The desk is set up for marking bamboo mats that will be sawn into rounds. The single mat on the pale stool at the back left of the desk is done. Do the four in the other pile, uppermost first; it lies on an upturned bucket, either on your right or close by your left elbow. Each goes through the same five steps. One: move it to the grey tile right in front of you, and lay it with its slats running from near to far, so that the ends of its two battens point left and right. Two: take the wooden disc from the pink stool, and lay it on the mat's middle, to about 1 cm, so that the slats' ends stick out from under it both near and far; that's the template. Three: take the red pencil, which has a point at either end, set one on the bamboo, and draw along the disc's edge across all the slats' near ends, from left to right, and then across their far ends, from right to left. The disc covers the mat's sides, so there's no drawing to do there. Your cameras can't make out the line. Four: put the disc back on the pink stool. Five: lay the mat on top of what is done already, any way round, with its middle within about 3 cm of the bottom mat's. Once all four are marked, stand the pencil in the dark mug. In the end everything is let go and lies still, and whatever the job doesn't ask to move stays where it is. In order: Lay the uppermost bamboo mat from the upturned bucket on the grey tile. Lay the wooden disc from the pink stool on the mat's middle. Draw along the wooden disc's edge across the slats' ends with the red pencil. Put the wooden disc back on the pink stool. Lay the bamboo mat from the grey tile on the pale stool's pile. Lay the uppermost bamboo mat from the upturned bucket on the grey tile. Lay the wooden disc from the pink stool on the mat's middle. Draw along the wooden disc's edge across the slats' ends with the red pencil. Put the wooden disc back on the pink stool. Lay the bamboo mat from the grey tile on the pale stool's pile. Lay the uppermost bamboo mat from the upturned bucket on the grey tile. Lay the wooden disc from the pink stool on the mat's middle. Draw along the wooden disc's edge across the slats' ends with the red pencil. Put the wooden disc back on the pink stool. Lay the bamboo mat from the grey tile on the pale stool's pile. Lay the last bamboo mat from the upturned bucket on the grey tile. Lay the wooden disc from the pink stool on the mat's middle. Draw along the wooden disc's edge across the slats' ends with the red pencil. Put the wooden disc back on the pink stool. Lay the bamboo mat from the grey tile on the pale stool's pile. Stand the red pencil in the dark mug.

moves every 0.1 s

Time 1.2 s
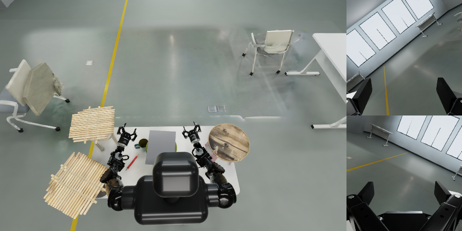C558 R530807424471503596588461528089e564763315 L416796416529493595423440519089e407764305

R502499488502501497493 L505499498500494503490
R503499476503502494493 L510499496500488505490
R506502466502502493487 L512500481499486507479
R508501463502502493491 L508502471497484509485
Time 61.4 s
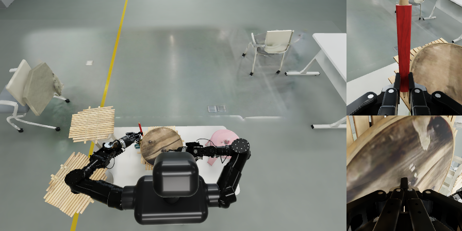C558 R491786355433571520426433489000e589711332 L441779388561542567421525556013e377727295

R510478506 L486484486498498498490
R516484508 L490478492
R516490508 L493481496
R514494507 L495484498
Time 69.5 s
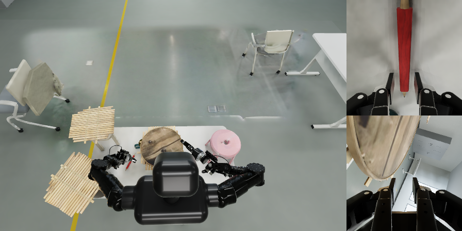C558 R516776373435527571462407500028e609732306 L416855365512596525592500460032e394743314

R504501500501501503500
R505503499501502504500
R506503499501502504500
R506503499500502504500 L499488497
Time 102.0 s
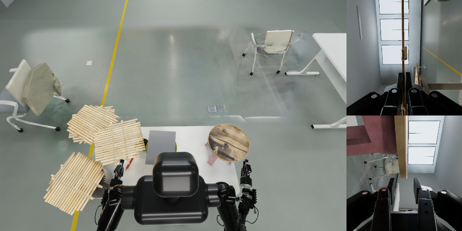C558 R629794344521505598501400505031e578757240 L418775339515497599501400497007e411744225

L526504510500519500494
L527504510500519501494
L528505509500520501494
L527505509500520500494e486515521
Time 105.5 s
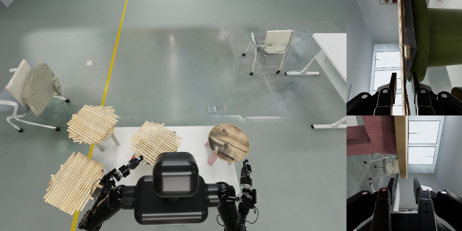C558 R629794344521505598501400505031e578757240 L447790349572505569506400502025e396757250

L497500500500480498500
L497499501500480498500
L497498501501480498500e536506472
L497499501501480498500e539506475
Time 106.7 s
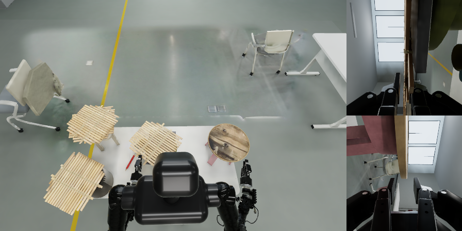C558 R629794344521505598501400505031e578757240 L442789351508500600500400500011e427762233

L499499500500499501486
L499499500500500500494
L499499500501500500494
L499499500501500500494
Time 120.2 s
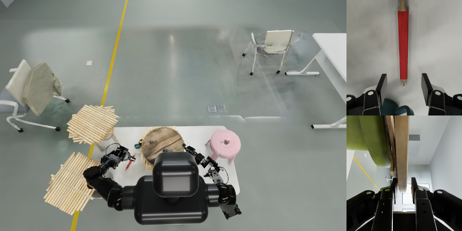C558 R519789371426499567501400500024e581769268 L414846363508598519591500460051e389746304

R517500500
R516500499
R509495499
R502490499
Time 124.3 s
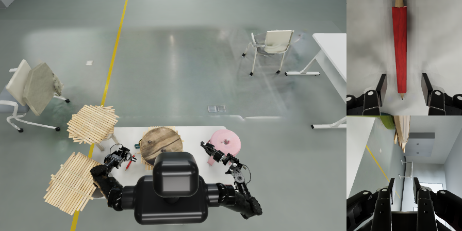C558 R550784372427514567490401510030e601754268 L415856365508598518591500459052e395751308

L503504501501500499460
L502501501501500499460
L501501499500500499460
L498502498499500500479
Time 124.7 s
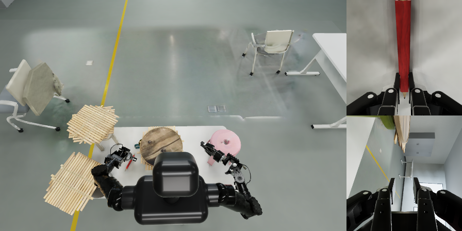C558 R550784372427514567490401510030e601754268 L416856366509598519591499459014e396752308

L499502498499500501488
L499502498500500501488
L499502497500500500488
L500491497
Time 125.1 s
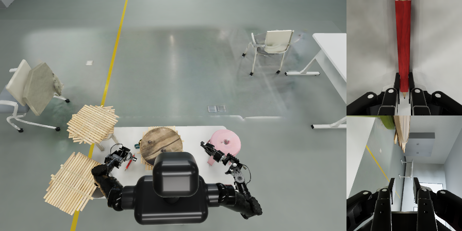C558 R550784372427514567490401510030e601754268 L415856366509598519591500459014e396752308

L500480497
L499474500
L497473501
L498484501
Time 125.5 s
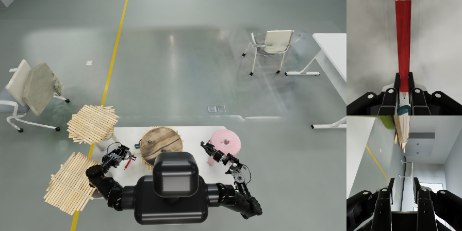C558 R550784372427514567490401510030e601754268 L416847365509598518591499459014e391747306

L498494501
hold
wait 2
R498499500500498498500 L502494497499495496490
R496498500500496496500 L504489493499490491490
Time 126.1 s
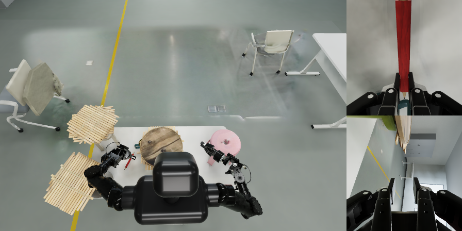C558 R550784372427515566489401510030e602754268 L416845365511598519592497461014e390746305

R494495501500495495494 L503486489499487489490
R494495501500495495494 L502486487498486488490
R494495501500495495491 L503485486497486488490
R494495501500495495494e511488510 L502484486497485488490
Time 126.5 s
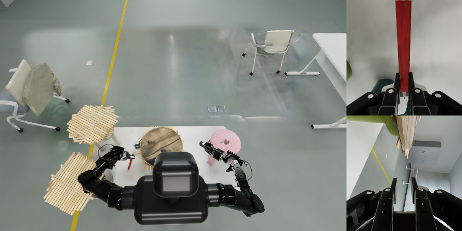C558 R547782372423521560481402510022e604752271 L419837362526594521596477483014e384744298

R494495501500495496493e511487511 L503484486497486488490
R496494501500495495495 L502484486496486488490
R495495501500495495493 L502483487496486487490e489486486
R494495500500495495495 L502482488496486488490e489484486
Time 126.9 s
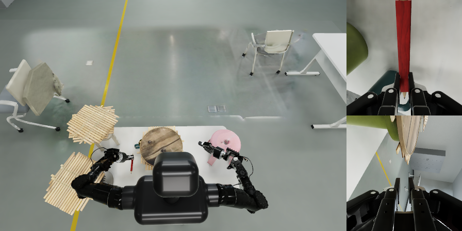C558 R546781372421526556475404509015e607748275 L422830358538590523592461501014e380740292

R494495501500495495494 L501481489495486488490
R494495501500495495500 L502480489495486488490
R494495501501495495495e509487511 L502481488494487488490
R494495500501495495500e509485511 L502480488493487487490
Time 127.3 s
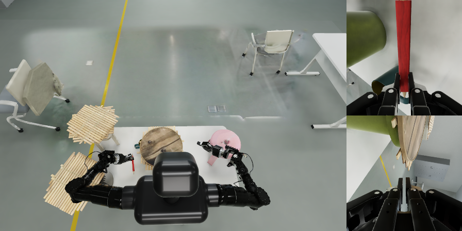C558 R543779371419532549467406507005e610744279 L424820354551582526579443524014e377734285

R496493501501496494500 L502479489493487487490
R496494501500496494500 L502479488493488488490
R495495501500495495496 L502479488492489488490
R494495501500495495500 L502479489492489487490
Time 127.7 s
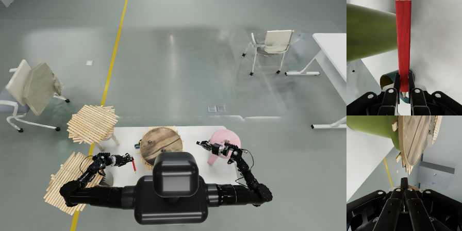C558 R542778371419538545461408506000e612741282 L426812350561575528563434541014e375729282

R495494501501496495500 L503479490492489487490
R494494500501495495500e506486511 L503478491491489487490
R494495499500495495500e506485512 L504478492491489487490
R497492502501496495500 L504479492492489487490
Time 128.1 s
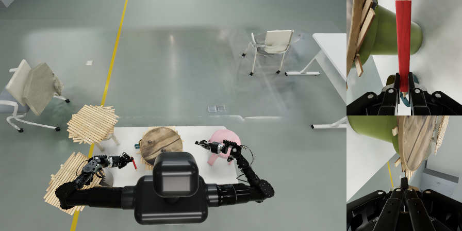C558 R539776370419544539453412503000e613736287 L428801348571563531538428559014e374722278

R496493501501496495500 L505480491491490486490
R494495500501495495500 L506480491491491486490
R494494500501495495500 L507481493491491486490
R494494500501496495500e503486512 L507482493491491486490
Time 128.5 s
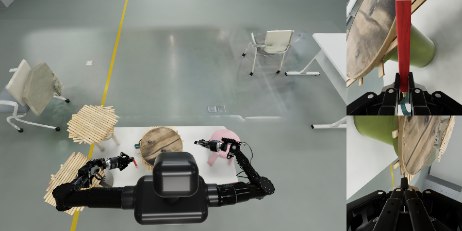C558 R537775370420550534447415500000e614734290 L431792345579550535513431571014e373718277

R495494499501496495500e503485512 L508483493491492485490
R497492501501495494500 L508483493490492485490
R496493501501495494500 L509483494490492485490
R494493501501496495500 L509483494491493485490
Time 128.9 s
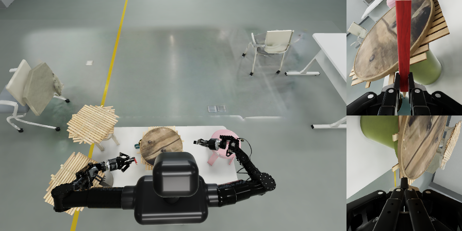C558 R536773369422556529441420496000e614730294 L435784344585536539489440579014e373716276

R494494499501496496500 L510484495491493485490
R494494499501495495500 L510485496491493484490
R495494499501495495500e500486512 L512485496492494483490
R494493500501495496500e500485511 L512487496493495484490
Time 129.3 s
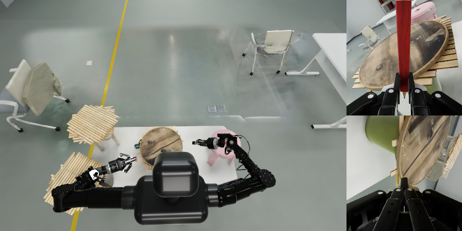C558 R533772368424561523436424492000e614727298 L439777343588520544469454583014e373716275

R498493503502498497500 L508492497495497490490
R498495502502498497500 L507494498496497492490
R498497500501498497500 L508493499496497490490
R497496500500498498500 L508494498496497490490
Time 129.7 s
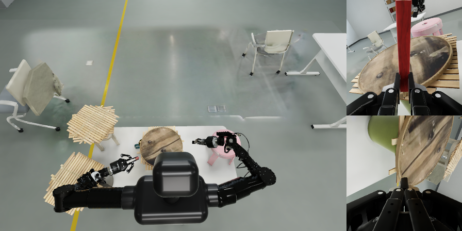C558 R533770368426563523433426489000e614725300 L442774342588512547460463584014e373718275

R497497500500498498500 L506495499497498493490
R496497500501498498500e500490506 L505500499497498494490
R496497500501497498500e500488507 L505504499498499495490e501516493
R498494502502498497500 L505507500498499495490e502519492
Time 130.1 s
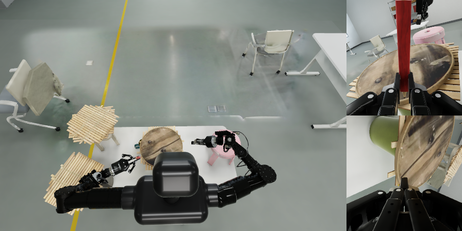C558 R532770367427566520432428487000e613722302 L444773343588505548456468584014e373721275

R498494502501498497500 L503509499497498495490
R498497500 L502505499498499498490
R498498501 L501502500
hold
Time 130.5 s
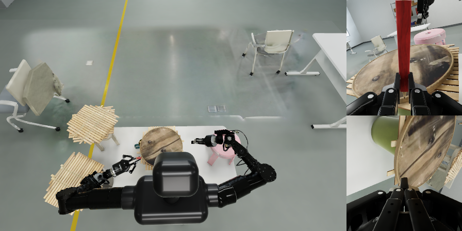C558 R531768368429568519430430486000e613721303 L445775342587503549454472584014e374725274

hold
hold
R489503504
R479506508500499500500
R470506510500497500500
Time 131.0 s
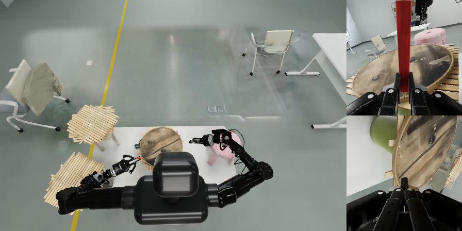C558 R528770369429568519429431486000e611723306 L445775342587503549454472584014e374725274

R467506511500497500500e484503529
R465506512500497500500e482499529 Le501505494
R466503514502497500500 Le501506493
R465505513501497500500 L500502498
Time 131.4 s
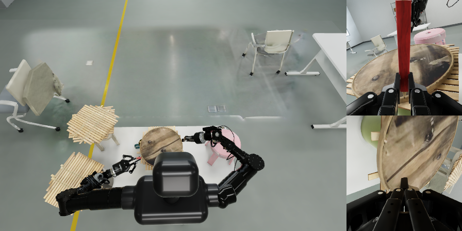C558 R514774374430569516429432483000e603725318 L445775342587503549454473584014e374726272

R465508511500497499500
R465507512e475497527 L499500501
R465507511500497500500e475493526 L499502501
R466504513501497500500 L499504500
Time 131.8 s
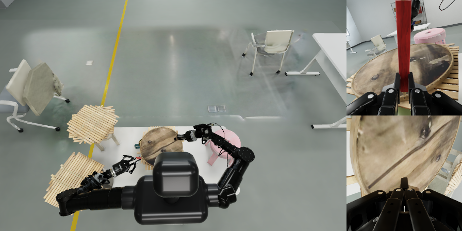C558 R502778378430570513428433481000e594726327 L445776342587503549453472584014e374727272

R467505512501497500500 L500504500
R477504506 L500503500e502509493
R483507503e485495510 L500503500e502509492
R486511504500499499500e486495510 L498505500
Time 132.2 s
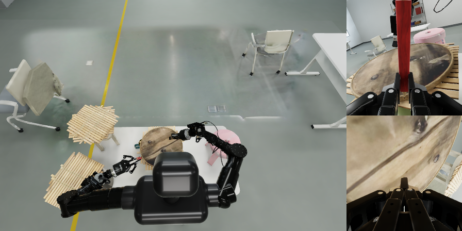C558 R493782381430571512429433480000e586726332 L445777342587503549454472584014e375729271

R487508506 L498504500
R490503503 L499502501
R496506500 L499502501
R500508501 L499504501
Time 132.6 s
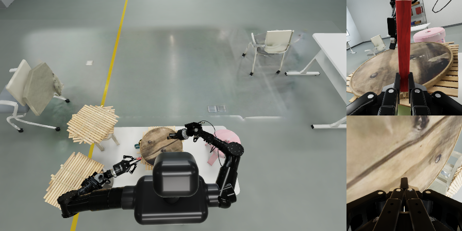C558 R490783382431571512428434479000e583726334 L445777342587503549454472584014e375730270

R502510500 L499504501
R501508499 L499503500
R501508499 L499503500
R501508500 L499503500
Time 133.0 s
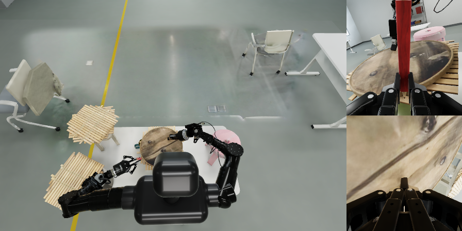C558 R491787382431571512428434479000e583728334 L445779342587503549453472584014e375731270

R502508500 L499503500
R502507499 L499503500
R502506499 L499502500
R502505499 L499502500
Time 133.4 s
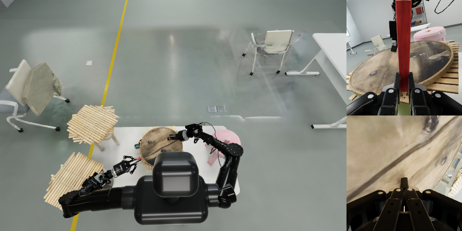C558 R491787382430570512429433478000e583729333 L445779343587502549453472584014e376732270

R503505499 L499502500e502505495
R503505499 L499502500e502505495
R503505499 L499503500
R503505499 L499502499
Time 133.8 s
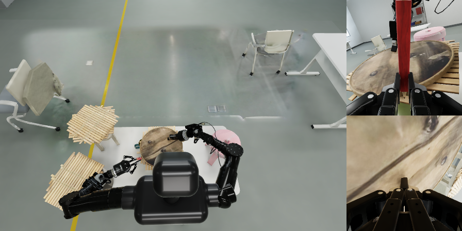C558 R491787382430570512429433478000e583729333 L445779343587502549453472584014e376733270

R503505499 L499502499
R502505499 L499502500
R502505499
R503505499
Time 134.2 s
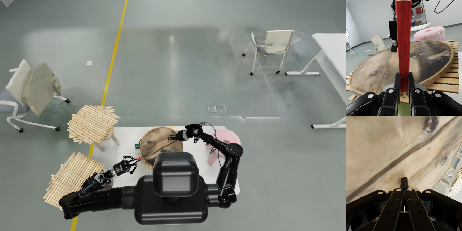C558 R491787382430570512429433478000e583729333 L445779343587502549454472584014e376733269

R503505499
R503505499
R503505499
R503505499 L505502492499501500490
R503505499 L511502485498502500490
R502505499 L515502480498504500490
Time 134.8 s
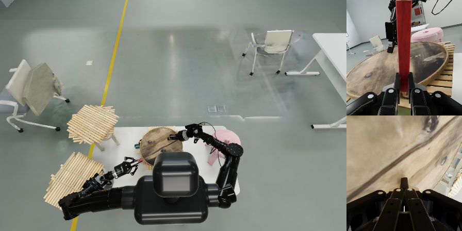C558 R491787382430570512429433478000e583729333 L448779339588502547455473585014e376733268

R502505499 L516502480498505500490
R503505499 L517502482498504500490
R503505499 L519502482498504500490
R503505499 L520502483498504500490
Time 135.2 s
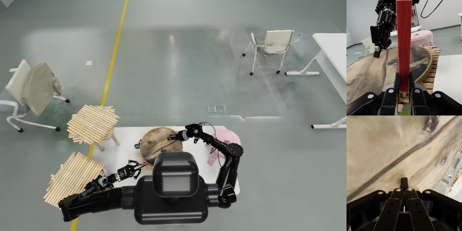C558 R491787382430570512429433478000e583729333 L455779333590503542460474588014e376733267

R503505499 L520502484498504500490
R503505499 L521502486498504500490
R503505499 L522502487498504500490
R502505499 L523502489499504500490
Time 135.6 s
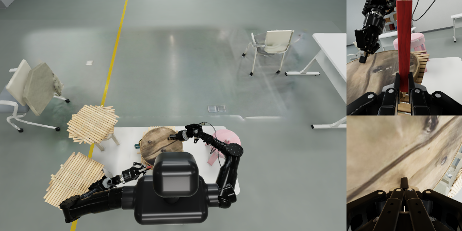C558 R491787382430570512429433478000e583729333 L464779328593503538464476590014e377736266

R502505499 L524502490499505501490
R503505499 L524502493499504501490
R503505499 L524501494499504501490
R503505499 L524502495499504501490
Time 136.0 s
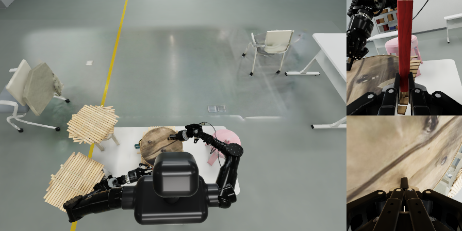C558 R491787382430570512429433478000e583729333 L473779326594504533469476592014e379740266

R503505499 L524502497500504501490
R503505499 L525502498500504502490
R503505499 L525502500500503502490
R503505499 L524501502500503502490
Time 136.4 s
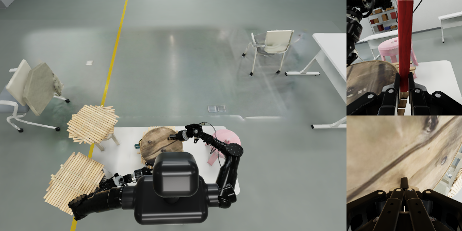C558 R491787382430570512429433479000e583729333 L483779326596505529473476593014e382747269

R503505499 L523501503500503502490
R503505499 L523502504500502503490
R503505499 L524502506500502503490
R503505499 L523502508500501503490
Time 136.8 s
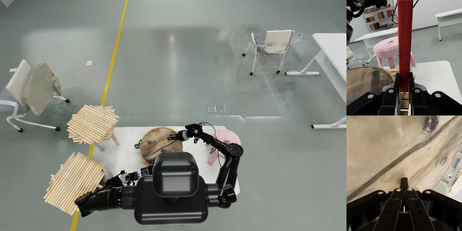C558 R491787382430570512429433479000e583729333 L493779328596508526477475594014e386753273

R503505499 L522502509501501503490
R503505499 L521502510500500503490
R503505499 L521501512500500504490
R503505499 L520501514500500504490
